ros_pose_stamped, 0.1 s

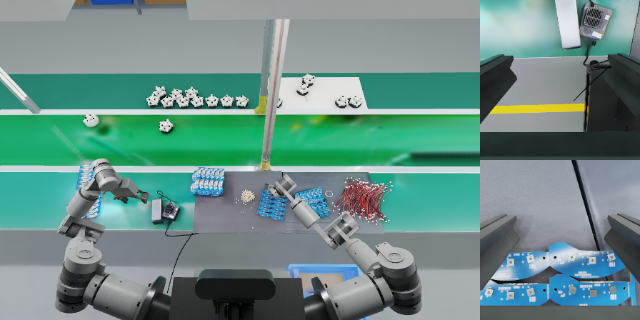R 582 -209 11, 45 -16 -88, -28 -96 3, 72. L 403 471 271, 3 -2 -100, -2 -100 2, 74. Camera -80 -19 1463, 51 2 -86, 1 -100 -1
right_pose: {position: {x: 0.5818, y: -0.2090, z: 0.0114}, orientation: {x: 0.960, y: -0.132, z: 0.243, w: 0.049}}
right_gripper: {position: 0.0718}
left_pose: {position: {x: 0.4033, y: 0.4710, z: 0.2708}, orientation: {x: 1.000, y: -0.009, z: 0.013, w: 0.011}}
left_gripper: {position: 0.0742}

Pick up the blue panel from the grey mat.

right_pose: {position: {x: 0.5545, y: -0.1967, z: 0.0100}, orientation: {x: 0.964, y: -0.099, z: 0.244, w: 0.041}}
right_gripper: {position: 0.0742}
left_pose: {position: {x: 0.4034, y: 0.4711, z: 0.2710}, orientation: {x: 1.000, y: -0.009, z: 0.012, w: 0.010}}
